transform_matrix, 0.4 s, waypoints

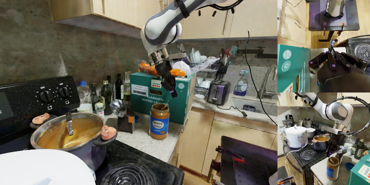R 436 -96 256, -48 -1 -88, 2 100 -2, 10. Camera 283 485 451, 50 -81 -31, -85 -53 2
matrix: -0.877 0.018 -0.480 0.436 0.025 1.000 -0.008 -0.096 0.480 -0.019 -0.877 0.256; gripper: 0.010

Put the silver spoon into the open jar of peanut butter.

matrix: -0.761 0.003 -0.649 0.466 0.003 1.000 0.002 -0.096 0.649 -0.001 -0.761 0.198; gripper: 0.000
